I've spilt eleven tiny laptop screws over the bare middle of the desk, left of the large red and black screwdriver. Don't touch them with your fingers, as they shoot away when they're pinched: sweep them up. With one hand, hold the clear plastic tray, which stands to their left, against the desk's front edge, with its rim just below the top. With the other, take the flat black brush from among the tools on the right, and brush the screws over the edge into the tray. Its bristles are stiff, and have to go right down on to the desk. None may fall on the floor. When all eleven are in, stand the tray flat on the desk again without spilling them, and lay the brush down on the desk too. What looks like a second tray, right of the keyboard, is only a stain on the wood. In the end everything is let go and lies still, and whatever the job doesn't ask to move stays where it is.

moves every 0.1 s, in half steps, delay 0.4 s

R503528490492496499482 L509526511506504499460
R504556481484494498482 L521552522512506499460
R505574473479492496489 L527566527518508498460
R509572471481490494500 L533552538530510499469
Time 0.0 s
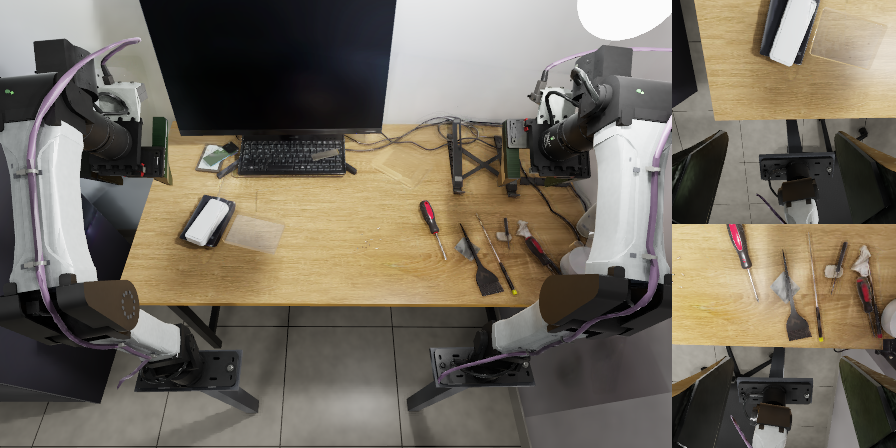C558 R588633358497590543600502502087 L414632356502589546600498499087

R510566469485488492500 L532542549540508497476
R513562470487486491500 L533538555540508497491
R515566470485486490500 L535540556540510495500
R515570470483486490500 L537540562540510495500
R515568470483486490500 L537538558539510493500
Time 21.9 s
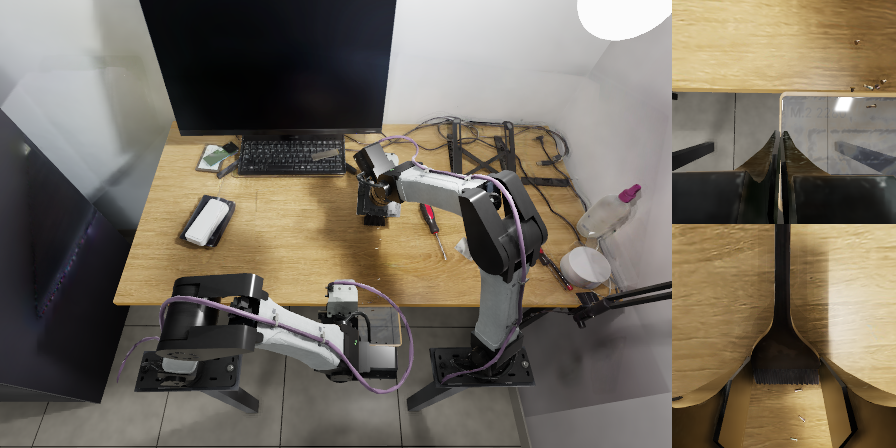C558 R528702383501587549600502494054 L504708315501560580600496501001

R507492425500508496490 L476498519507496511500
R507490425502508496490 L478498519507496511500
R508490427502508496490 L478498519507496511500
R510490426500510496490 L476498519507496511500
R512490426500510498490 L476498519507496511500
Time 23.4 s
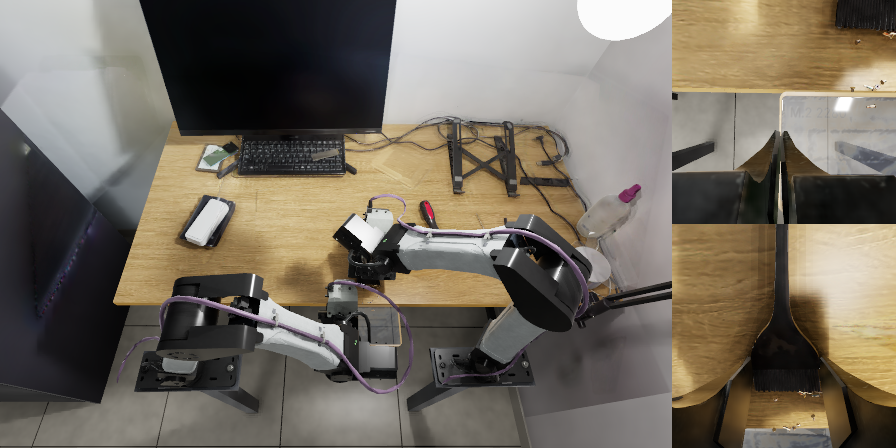C558 R521704342499587548600503496054 L504708315501560580600496501001

R528494442499512492490 L478498519507496511500
R528492448499510494490 L478498519507496511500
R531490458499510494490 L476498519507496511500
R533480470499510492490 L478498519507496511500
R530468478499510492490 L478498519507496511500
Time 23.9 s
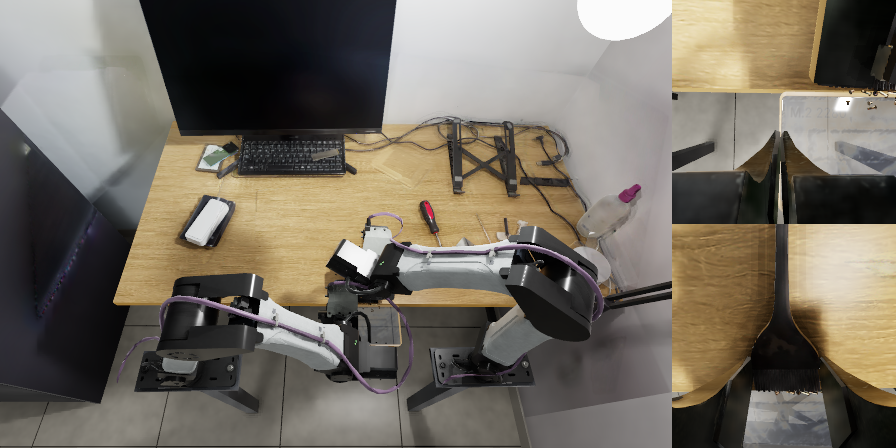C558 R519704331500587548600503495054 L504708315501560580600496501001

R528454495501508494490 L478498519507496511500
R519438508502508498490 L478498519507496511500
R510426537502506502490 L478498519507496511500
R509422557 L478498519507496511500
R517422573498496500490 L478498519507496511500
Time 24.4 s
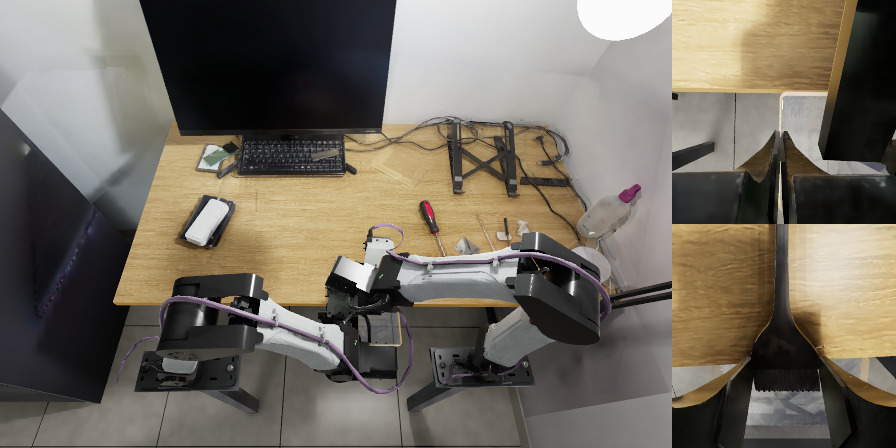C558 R522704325504589546600499494054 L504708315501560580600497501001

R521422572492488497490 L478498519507496511500
R521420574486478498490 L478498519507496511500
R519418574482472498490 L478498519507496511500
R517444542483474496490 L478498519507496511500
R513472509487478493490 L478498519507496511500
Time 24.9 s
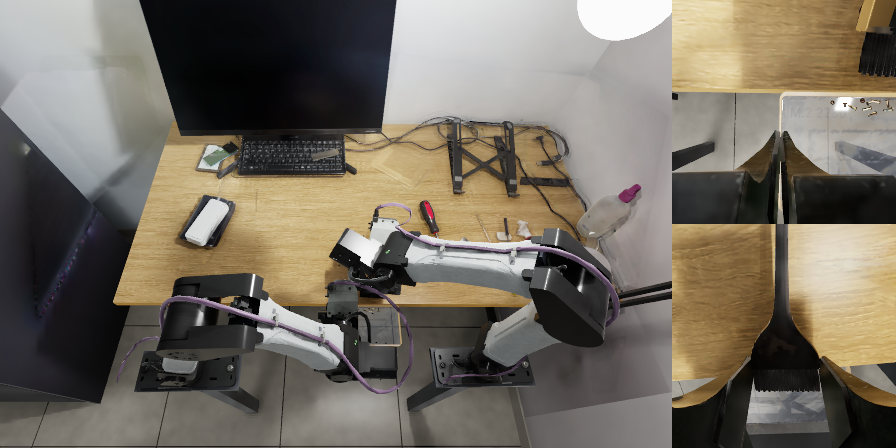C558 R524694337504589546600501490054 L504708315501560580600497501001

R510490481489484491490 L478498519507496511500
R506490481493490495490 L478498519507496511500
R505488487496494496490 L478498519507496511500
R503486490498496496490 L478498519507496511500
R501486492 L478498519507496511500
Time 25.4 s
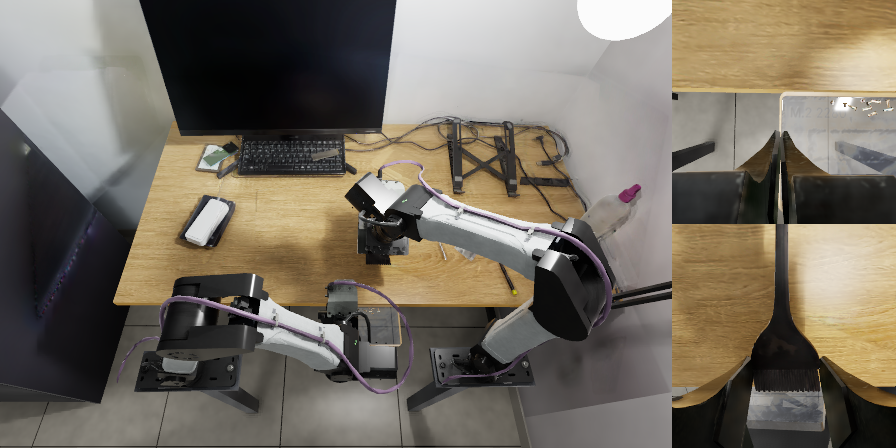C558 R526685348498591541600502499054 L504708315501560580600497501001

R500486496 L478498519507496511500
R500490500 L478498519507496511500
R500492502 L478498519507496511500
R500492504 L478498519507496511500
R498494504 L478498519507496511500
